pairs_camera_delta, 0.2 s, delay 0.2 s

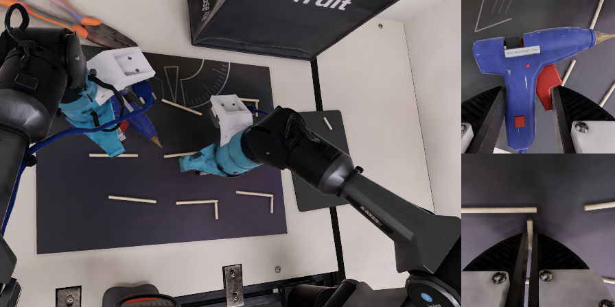R -40 26 768, -42 20 88, 89 -11 45, 3. L -202 -51 661, -5 19 98, 54 83 -13, 45. Camera 720, 43 -19 -88

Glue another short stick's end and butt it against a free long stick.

R: position x=+0 y=+1 z=+3 rotation rx=-0.9 ry=+0.3 rz=+0.0 grip=-3 | L: position x=+0 y=+0 z=+0 grip=-45
